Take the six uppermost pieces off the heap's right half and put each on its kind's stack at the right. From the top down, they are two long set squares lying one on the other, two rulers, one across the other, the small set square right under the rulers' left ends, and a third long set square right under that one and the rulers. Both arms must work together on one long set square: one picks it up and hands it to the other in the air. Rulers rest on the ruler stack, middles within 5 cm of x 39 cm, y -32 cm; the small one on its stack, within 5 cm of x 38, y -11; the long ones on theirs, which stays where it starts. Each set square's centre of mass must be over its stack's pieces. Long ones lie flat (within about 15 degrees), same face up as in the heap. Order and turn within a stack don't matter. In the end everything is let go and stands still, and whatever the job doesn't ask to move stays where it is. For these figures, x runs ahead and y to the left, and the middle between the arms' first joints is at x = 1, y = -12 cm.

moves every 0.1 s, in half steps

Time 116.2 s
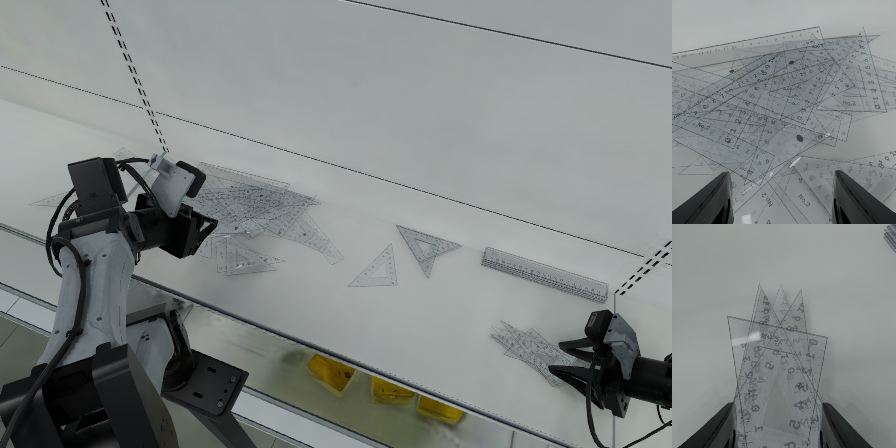C555 R584676309433559546558503581046 L444657363539565565586499449050

R502498499499500498508
hold
hold
hold
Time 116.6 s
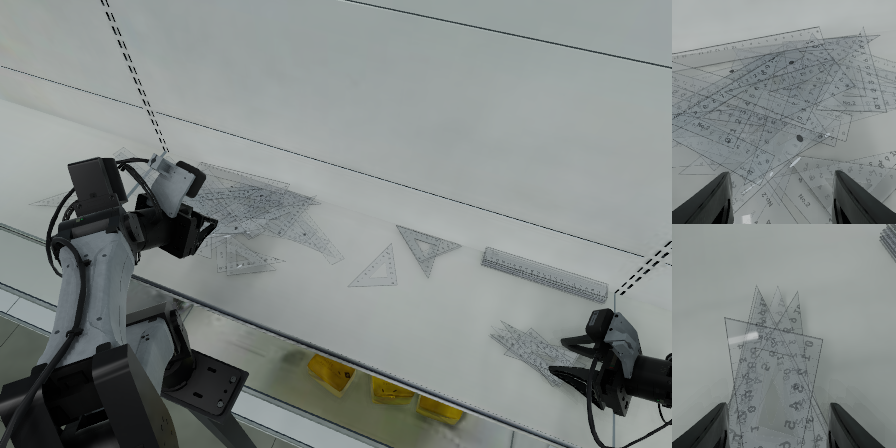C555 R584675310433559546558502581050 L444657363539565565586499449050

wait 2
R508488510506500493500
R516472519515500488500
R508448510510500492500
R497432493500500500500
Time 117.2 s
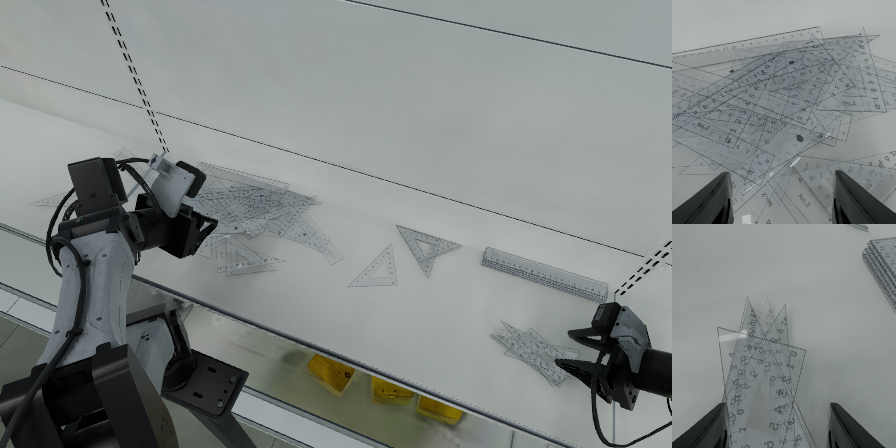C555 R585669310435559548558498581050 L444657363539565565586499449050

R503440480495500504500
R520454479497502503500
R551450476498506501500
R571436474499510498500
